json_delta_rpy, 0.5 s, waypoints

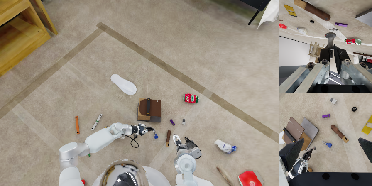R 321 -312 283, 56 -9 -82, -75 -48 -46, 95. L 437 -157 131, 14 -88 -44, 93 27 -24, 9. Camera 80 -30 1531, 43 -2 -90, -1 -100 2

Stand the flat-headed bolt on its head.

{"right": {"position": {"x": 0.2, "y": 0.2, "z": 0.2}}, "left": {"position": {"x": -3.9, "y": -2.8, "z": 0.3}, "rotation": {"roll": 0.2, "pitch": -1.5, "yaw": -2.7}, "grip": 0.00}}
